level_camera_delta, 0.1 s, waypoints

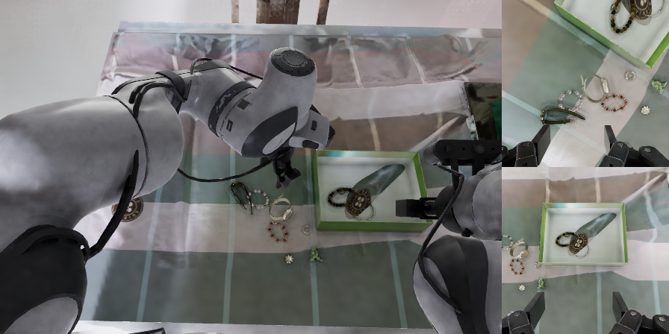R 309 635 261, 1 93 36, 100 0 -2, 77. L 50 777 410, -4 100 -2, 52 0 -85, 63. Camera 964, 0 88 48, 100 0 0

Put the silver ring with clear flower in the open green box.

R450549500500501501462 L445482493502494496499
